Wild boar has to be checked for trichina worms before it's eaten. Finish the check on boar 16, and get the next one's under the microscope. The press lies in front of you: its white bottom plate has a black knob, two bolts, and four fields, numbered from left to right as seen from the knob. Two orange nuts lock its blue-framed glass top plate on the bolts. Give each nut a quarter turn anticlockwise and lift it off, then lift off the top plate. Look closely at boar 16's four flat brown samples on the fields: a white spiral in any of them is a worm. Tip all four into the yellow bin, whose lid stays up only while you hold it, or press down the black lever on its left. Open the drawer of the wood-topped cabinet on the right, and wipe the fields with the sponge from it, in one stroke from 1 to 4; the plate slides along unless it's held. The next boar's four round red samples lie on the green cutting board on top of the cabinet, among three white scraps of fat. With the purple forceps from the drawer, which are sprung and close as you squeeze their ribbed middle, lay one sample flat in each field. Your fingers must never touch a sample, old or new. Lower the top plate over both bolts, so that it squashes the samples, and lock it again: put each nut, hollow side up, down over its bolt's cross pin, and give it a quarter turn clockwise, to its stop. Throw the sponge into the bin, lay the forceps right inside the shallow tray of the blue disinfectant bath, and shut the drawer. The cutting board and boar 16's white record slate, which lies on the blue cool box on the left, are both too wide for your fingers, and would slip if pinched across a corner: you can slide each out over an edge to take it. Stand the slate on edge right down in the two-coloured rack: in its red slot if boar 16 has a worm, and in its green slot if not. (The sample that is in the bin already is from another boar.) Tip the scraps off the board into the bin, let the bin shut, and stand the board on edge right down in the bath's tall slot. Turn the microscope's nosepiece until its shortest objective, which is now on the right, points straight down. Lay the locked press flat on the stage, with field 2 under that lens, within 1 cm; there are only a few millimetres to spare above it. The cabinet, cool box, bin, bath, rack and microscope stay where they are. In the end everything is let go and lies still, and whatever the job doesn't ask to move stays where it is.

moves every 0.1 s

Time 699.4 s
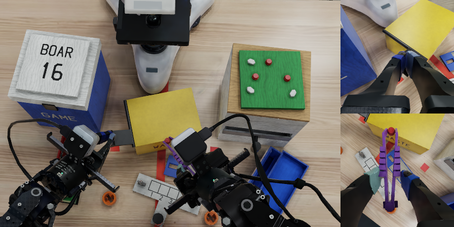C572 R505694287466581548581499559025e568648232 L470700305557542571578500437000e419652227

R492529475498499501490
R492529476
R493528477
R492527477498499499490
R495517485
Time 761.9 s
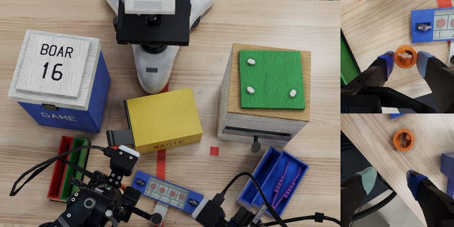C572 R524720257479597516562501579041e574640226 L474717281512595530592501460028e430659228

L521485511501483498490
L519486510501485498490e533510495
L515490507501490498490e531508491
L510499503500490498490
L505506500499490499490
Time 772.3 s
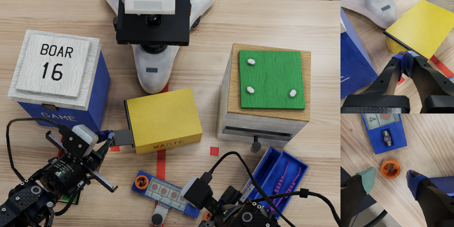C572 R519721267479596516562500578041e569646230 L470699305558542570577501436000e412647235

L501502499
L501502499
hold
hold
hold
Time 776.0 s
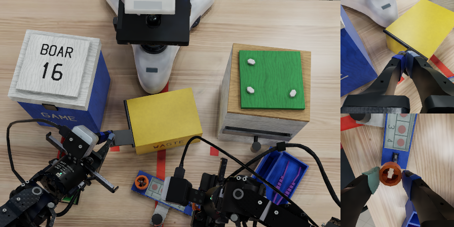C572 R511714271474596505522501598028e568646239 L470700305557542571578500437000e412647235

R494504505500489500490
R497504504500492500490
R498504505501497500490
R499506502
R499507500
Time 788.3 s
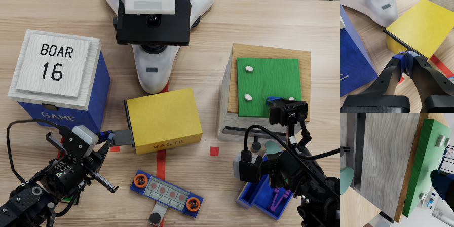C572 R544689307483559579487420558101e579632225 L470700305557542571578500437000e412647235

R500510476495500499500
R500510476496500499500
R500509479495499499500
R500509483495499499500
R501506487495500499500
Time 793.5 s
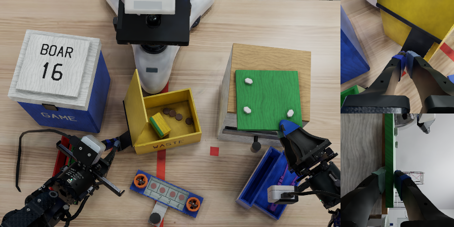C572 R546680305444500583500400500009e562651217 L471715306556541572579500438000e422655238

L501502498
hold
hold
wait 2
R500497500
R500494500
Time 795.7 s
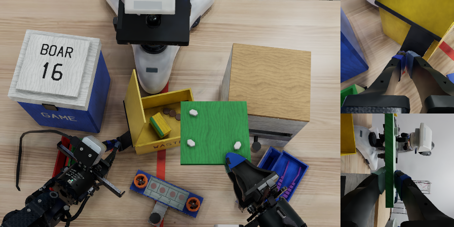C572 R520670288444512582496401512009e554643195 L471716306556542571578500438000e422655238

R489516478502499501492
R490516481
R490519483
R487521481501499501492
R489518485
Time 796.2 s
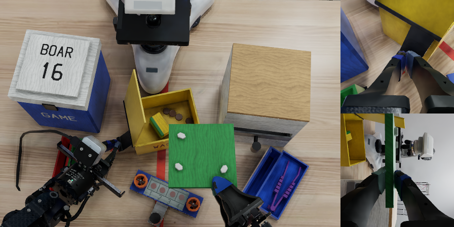C572 R515680279443511581496401511009e549643192 L471716306556542571578500438000e422655238

R488520500497498501492
R483521513497497500492
R486514513499497500492
R489510519499498500492
R488512527497498500492
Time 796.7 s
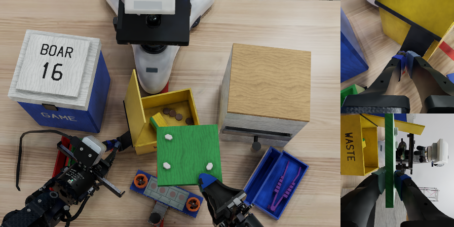C572 R510689284440516579495402517009e547649198 L471716306556542571578500438000e422655238

R489507524
R491511517496497499492e508510521
R492518513493496498492e512508522
R494517512494496497492
R497506509491498497492
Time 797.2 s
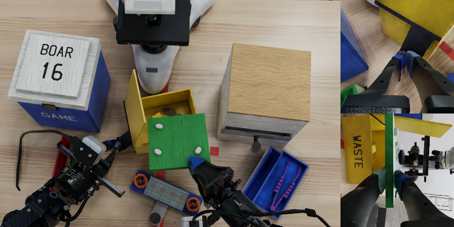C572 R507696292438527574492404528009e549654207 L471716306556542571578500438000e422655238

R498500505487499496492
R498492505487499495492e517495507
R498490505488499495492e518495509
R497487504490498495492
R496485504491499497492
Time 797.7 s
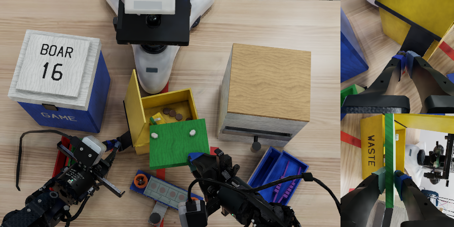C572 R506695293441549563485416551009e554653210 L471716306556542571578500438000e422655238

R497485505492500497492
R498487505493500497492
R499487506493499497492
R500488506493499497492e508501516
R501490506497500498492e507500511
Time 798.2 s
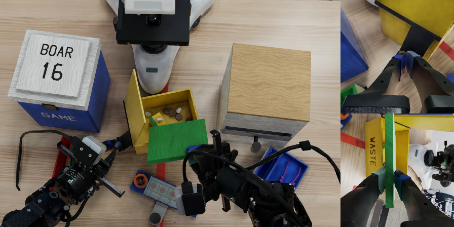C572 R506691295443561555482425564009e555654214 L471716306556542571578500438000e422655238

R499495503
R498499499
R498499500
hold
hold
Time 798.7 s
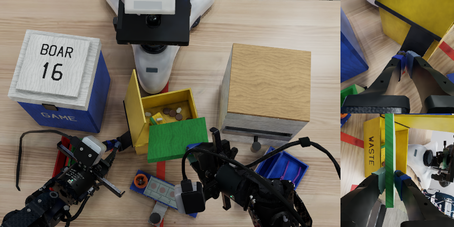C572 R506690295443561555481425564009e556654214 L471716306556542571578500438000e422655238

hold
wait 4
R506491489500504502492
R511483477499509505492
R512483473498510505492
R512486472498511506492e505474463
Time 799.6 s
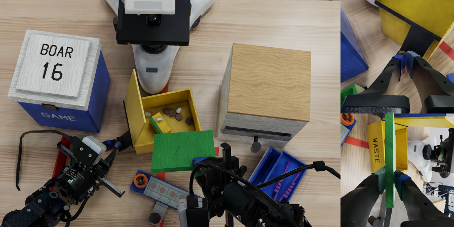C572 R509684287446558560493425566009e556649204 L471716306556542571578500438000e421655237

R512487469498513508492e504467460
R510493471498510506492
R513496477498512506492 L494492499
R517495481499516508492 L488484497
R516499484498518509492 L488478497
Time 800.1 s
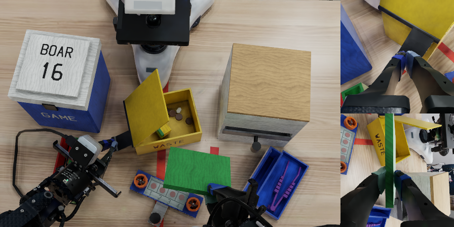C572 R514681275453553571517427566009e554635189 L469712305557542571578500437000e419653237

R513501489498518509492 L492478498
R512502493499518509492 L498480499
R513503493499519509492 L500481499
R514504494498518509492 L504482500
R514504494498518509492 L507481501
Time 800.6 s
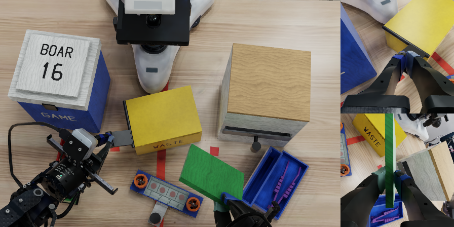C572 R520680272468546583548433556009e544630182 L470702305557542570578500437000e414648235

R513504495499516508492 L508476508502495499500
R513505495499515507492 L508469515505491498500
R510504496499512505492 L508471516506492497500
R509503496500511505492 L512476520506492497500
R510503497500512506492e496497498 L514480526505491497500
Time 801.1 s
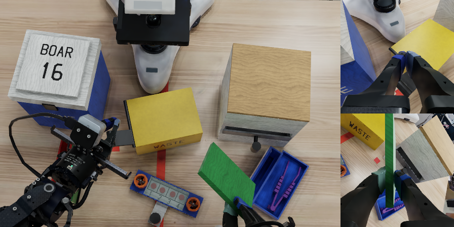C572 R525681271483543589567440542009e537628179 L474692312548537580585502448000e416650236

R510504496499512506492e498497499 L516477530506492497500
R508504496499511506492 L514478532507492497500
R508504496499512506492 L514479532507491497500e525516513
R509503497499512506492 L512483530505491498500e527515513
R509503498499512506492e501500500 L512484531505491498500
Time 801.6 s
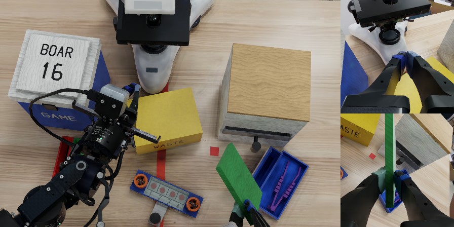C572 R529682270497542590581448527009e534628179 L483682326539526589591501460000e427657242

R509503499499512505492e505501501 L512484533505492498500
R506503499499510505492 L513485532504493499500
R506502500500511506492 L512486532504493499500
R507502501500512506492 L513487533505493499500
R507502501500512506492e503505503 L513487532505493499500e534502519
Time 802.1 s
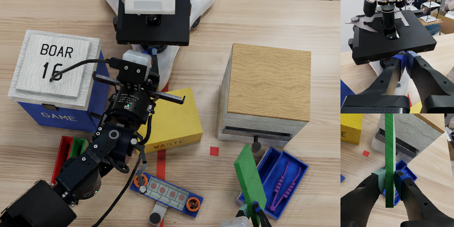C572 R533683270511544589590458510009e533629179 L491676341529518594596502471000e441660252

R507502502498512506492e509506504 L509489534505492498500e535499519
R505502504496510506492 L505493537505491497500
R505501504496509506492 L502495536505491498500
R507498507497511508492e502509505 L500497521502494499500
R508500508494514510492e502513507 L498500507
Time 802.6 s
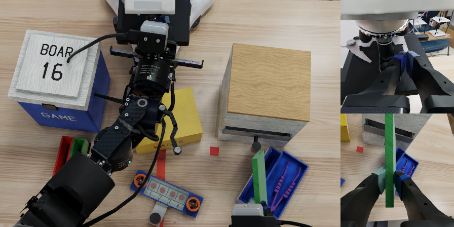C572 R537686271522555581595470494009e534633181 L495672354519510598598500481000e455658260

R507498512494514509492 L497500502
R507497514495514509492 L496501501
R507498514495515510492 L496500501
R506497515495515510492e496527519 L496499501
R507497516495516510492e499529524 L497500501
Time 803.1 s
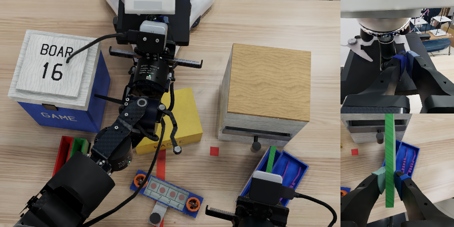C572 R540687276530569566595485472009e530644188 L495673354518511598598500481000e455658260

R506497516495515510492
R506497516495515510492
R507497514496514509492
R507497511498510505492e501516522
R506502506499508503492e505510515
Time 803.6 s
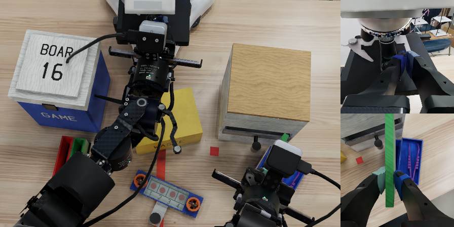C572 R541685282531578554588497453009e528655201 L495673354518511598598500482000e455657261

R504505503498506502492 Le496498503
R503508502497506502492 Le496498504
R503508502498507503492
R504508502498508503492
R503506501498506502492
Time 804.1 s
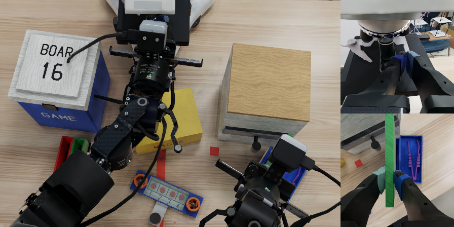C572 R542688284531582549584500446009e527657205 L495672354518511598598499482000e454657261

R502503500
R503501499
R503501499
R503501499
R502501499
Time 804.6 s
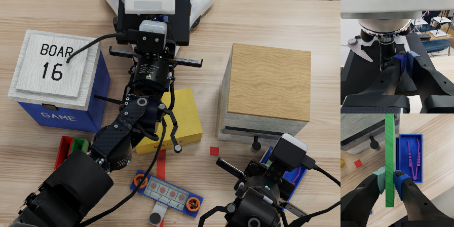C572 R542689284532582548583500445009e527658206 L495672354518511598598499482000e454657261

hold
hold
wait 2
R501504500
R502507500
R501509499
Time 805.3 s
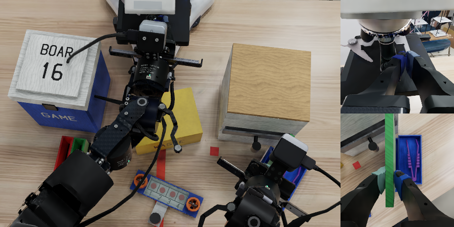C572 R543690284533581548583500444009e526658206 L495672354518511598598499482000e454657261

R500509498
R500509497
R500509497
R500511497
R500513497
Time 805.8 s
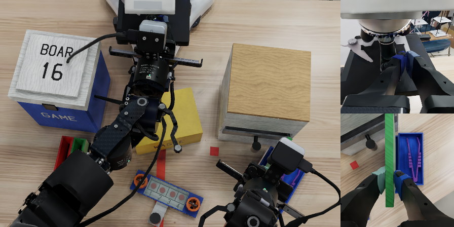C572 R543694284533581548583500444009e526657205 L495672354518511598598499482000e454657261

R500515497
R501514498
R500509498
R500507498
R499508499
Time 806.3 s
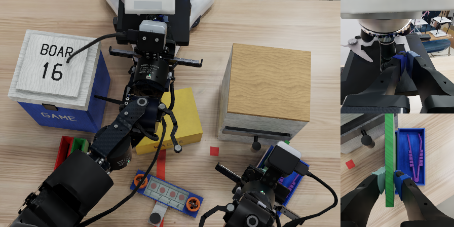C572 R543699284533581548583500444009e526657204 L495672354518511598598499482000e454657261

R500509498
R500507498
R500506498
R500507498
R500505498
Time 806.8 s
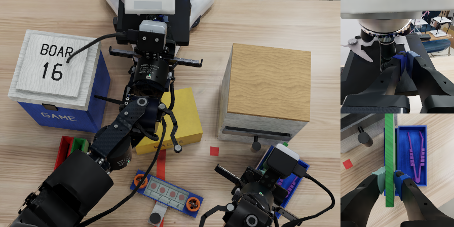C572 R543702283533581548583500444009e526657204 L495672354518511598598499482000e454657261

R500503498
R499502499
R500502499
hold
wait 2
R500500499501500500526 L500501506
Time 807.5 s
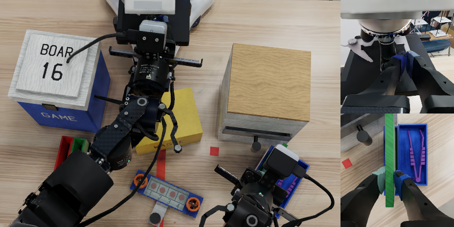C572 R543702283533581548582500443012e526657204 L494673355518511598598500482000e454657262

R500500499501500500526 L499502512501500501500
R499500499500500500519 L500502515
L503501514
R496488497 L504501514
R494475494 L503502514
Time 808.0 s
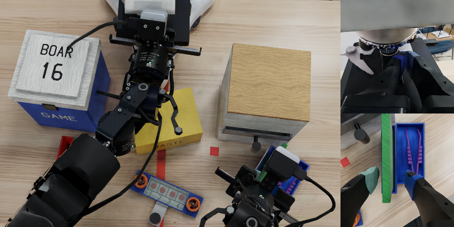C572 R543700282533582547583499444033e526656203 L495673361518510598598502482000e458653267

R493467493 L498503506
R492467492 L492502499
R494480495 L495501497
R496493499 L490502497
L486503496
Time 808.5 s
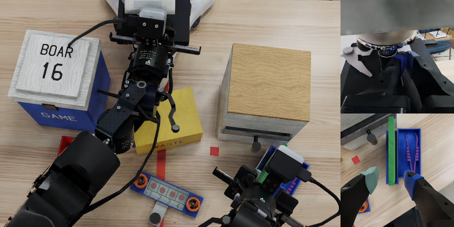C572 R541690280533581549583500444033e525655201 L495673361520509598598501480000e458653267

L481503497e482502498
L478503499e482501500
L477502503499497502500
L476501505499496501500
L479501505500496501500
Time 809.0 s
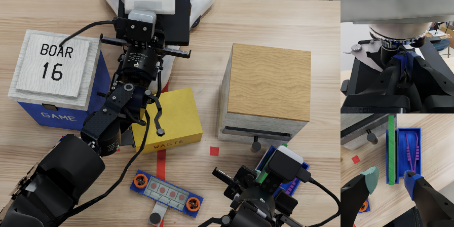C572 R541690280533581548583500444033e525655201 L491674360522510597597500478000e452654267

L479500506500496501500
L480499507500496500500
L480498508500496500500
L482498508500496501500
L483497508500496501500
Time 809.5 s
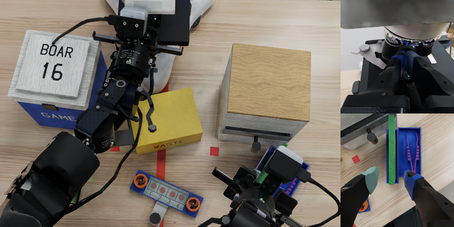C572 R541690280533581548583500444033e525655201 L487674362522511597598500478000e451653267

L484496509500496500500
L485496508501496500500
L487496506501497501500
L490496505501497500500e495496504
L493496504
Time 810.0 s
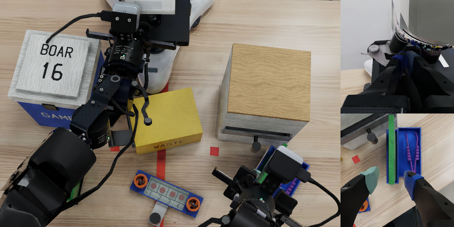C572 R541690280533581548583500444033e525655201 L484674364519512598598500481000e450652268

L496495503
L498496501
L499497501
L498498501
L500498501
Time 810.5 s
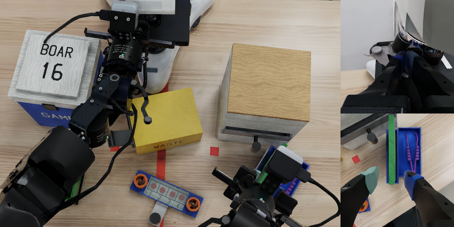C572 R541690280533581548583500444033e525655201 L483674364518511598598500482000e449652269

L500498501
hold
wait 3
L499500493
L498500486
L496503475
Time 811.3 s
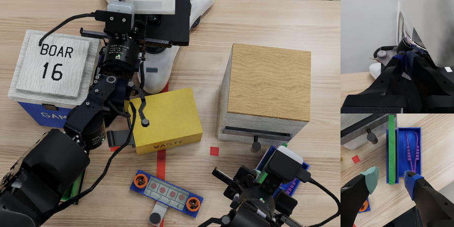C572 R541690280533581548583500444033e525655201 L481671362517508598599500483000e446653267

L496508467
L499509461497504501500
L504508459496508502500
L505508458496509502500
L504507471497506501500e488506476
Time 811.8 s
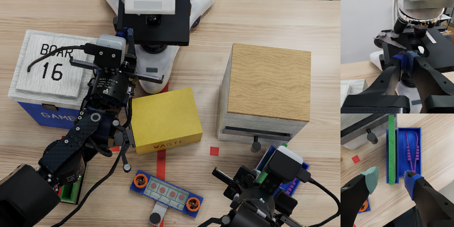C572 R541690280533581548583500444033e525655201 L479672346524511597597503476000e434656255

L505512471496506501500e492507476
L505515466495507500500
L507517460496509501500
L504515471496507501500
L506514471496507501540
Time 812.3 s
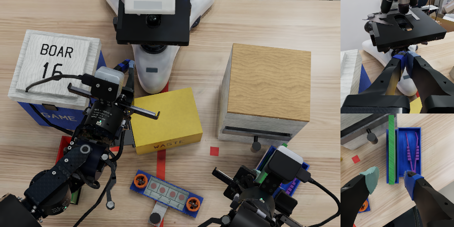C572 R541690280533581548583500444033e525655201 L480676333533514593594503466005e428657245

L506514466497508502540
L507518458496509502535e489498473
L506515470496507501516e494499479
L504513471496506501505
L503512467497507502500
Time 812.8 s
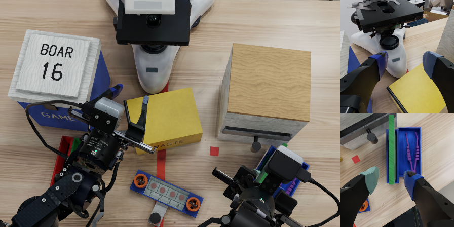C572 R541690280533581548583500444033e525655201 L482681319544517588589505455045e423656237

L505517459495509502500
L505515470496507501500
L504515472496507501500
L505518467496509502500
L506523459494511503500
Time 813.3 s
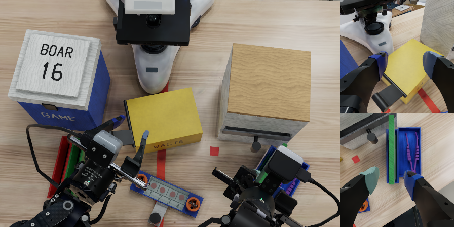C572 R541690280533581548583500444033e525655201 L483687304555521581582506443045e418652232

L504516471495507502500
L504517474496508502500
L506521469496511502500
L505528462494513503500
L501522474494508503500
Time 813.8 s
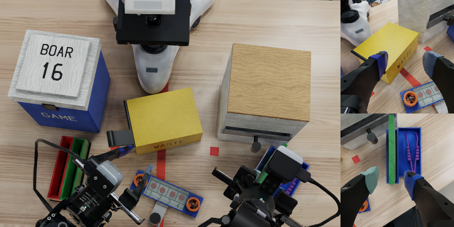C572 R541690280533581548583500444033e525655201 L485693292567526570571505430045e415650229

L501521476495508503500
L504524470495511503500
L503530463494513504500e501500493
L501521475495508503500e501500493
L501521475495507503500
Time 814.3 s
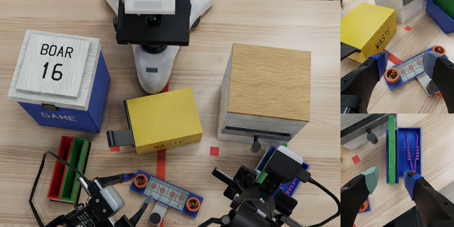C572 R541690280533581548583500444033e525655201 L486702280576532557559505419045e415649228

L503521473496510503500
L503523471495510503500
L503519476495508502500
L504517482496508502500
L504516486497508502500
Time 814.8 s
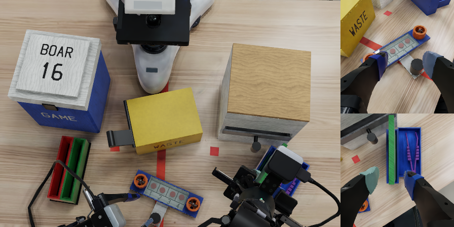C572 R541690280533581548583500444033e525655201 L487710271582537543546503411045e415650229

L504513490497506502500
L503511491497505502500
L503510491497505501500
L502511491497504501500
L503510492498504501500
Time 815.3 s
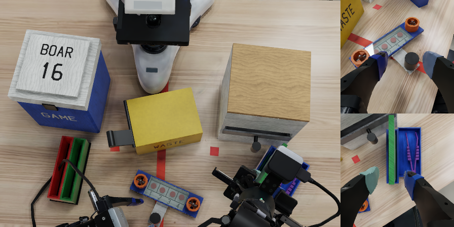C572 R541690280533581548583500444033e525655201 L488714268585539536539502408045e417651230

L503509491498504502500
L502508493498503501500
L502506494
L501504495
L501502495
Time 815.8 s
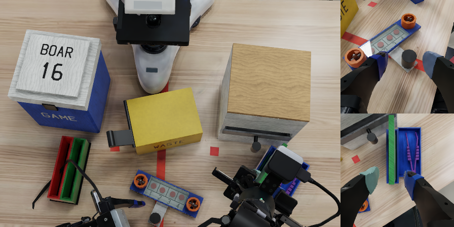C572 R541690280533581548583500444033e525655201 L488716267585540534536501407045e418652231

L501503495
L501503495
L501502496
L501501497
L501501498
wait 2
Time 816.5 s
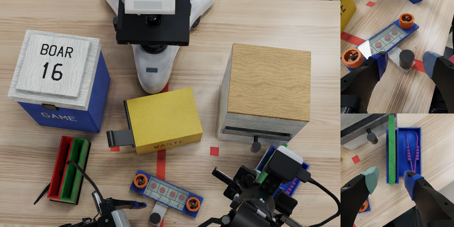C572 R541690280533581548583500444033e525655201 L489716267586540533536501407045e418652231

hold
hold
L501504498
L503509497
L505510499
L504509501
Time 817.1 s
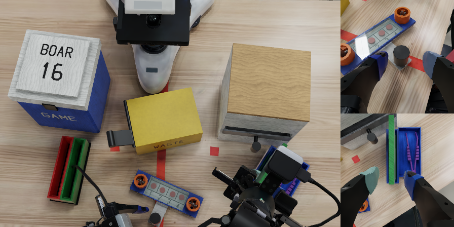C572 R541690280533581548583500444033e525655201 L490720265585541532535500406045e420654231

L503507503
L502506504
L503505504
L503506504
L502504503
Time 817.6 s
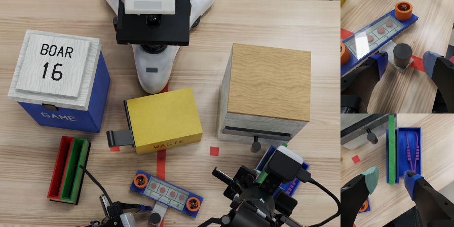C572 R541690280533581548583500444033e525655201 L491723266585541533536500407045e424656232

L501501502501500500460
L500499502501500500460
L500499502501500499469
L500499502500500499479
L500499502500500500479
